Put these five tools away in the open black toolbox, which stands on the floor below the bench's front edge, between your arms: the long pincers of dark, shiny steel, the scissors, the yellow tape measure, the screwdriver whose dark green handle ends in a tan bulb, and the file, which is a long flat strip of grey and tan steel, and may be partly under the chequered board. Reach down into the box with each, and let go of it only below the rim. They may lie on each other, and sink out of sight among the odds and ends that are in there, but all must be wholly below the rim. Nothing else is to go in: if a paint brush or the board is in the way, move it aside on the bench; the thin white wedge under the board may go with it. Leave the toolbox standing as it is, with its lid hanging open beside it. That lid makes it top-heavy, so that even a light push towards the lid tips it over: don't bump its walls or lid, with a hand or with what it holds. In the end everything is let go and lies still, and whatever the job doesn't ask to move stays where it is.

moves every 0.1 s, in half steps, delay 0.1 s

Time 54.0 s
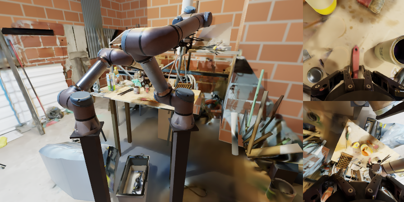C523 R558528553494588548400497493087 L487632632501600500400501495065

L500500500500500500511
hold
hold
hold
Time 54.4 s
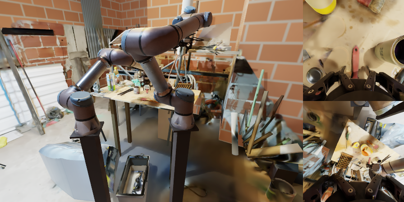C523 R558528553494588548400497493087 L487632632500600500400500495070

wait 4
L484462506500504500500
L470428510500510500500
L458428512500514500500
L452434516502516500500
L450456516502518500500
L450472516502518500500
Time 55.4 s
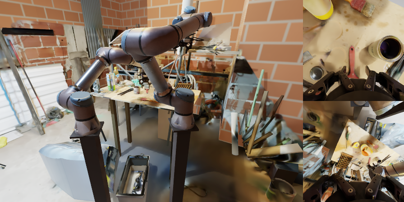C523 R558528553494588548400497493087 L483625633500600500400500501070

L448482516500518500500
L448488514500518500500
L448490514500518500500
L456492510500516500500
